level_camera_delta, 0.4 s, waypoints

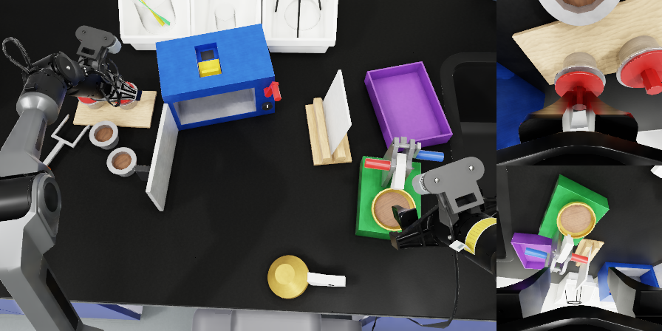R 223 652 223, -19 79 59, -95 0 -32, 70. L -311 778 536, 17 86 48, -94 -1 35, 14. Camera 845, -5 91 41, 100 5 0

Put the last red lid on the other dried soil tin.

R500500500500500500501 L502506500499500500486
